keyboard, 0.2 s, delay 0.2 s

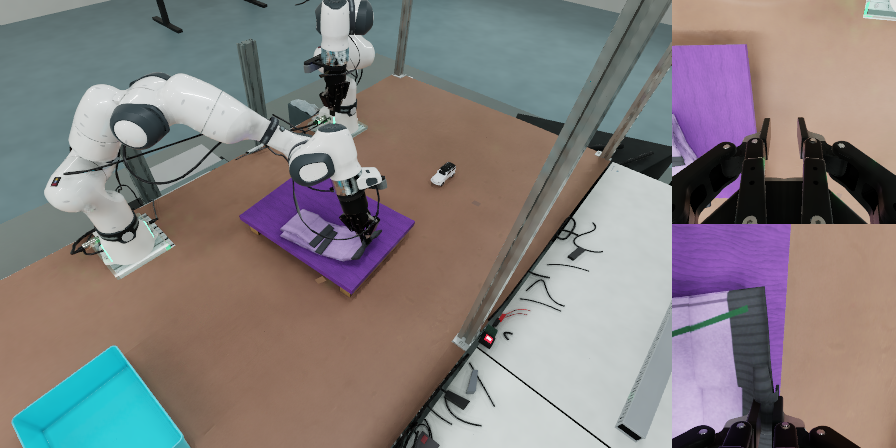R 89 847 730, 29 93 -21, 76 -36 -55, 12. L -2 705 1214, 0 100 0, 64 0 77, 30. Camera 1018, 0 73 68, 100 0 0

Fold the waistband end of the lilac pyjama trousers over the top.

R> a18 r13 w15 k2 l3 x12
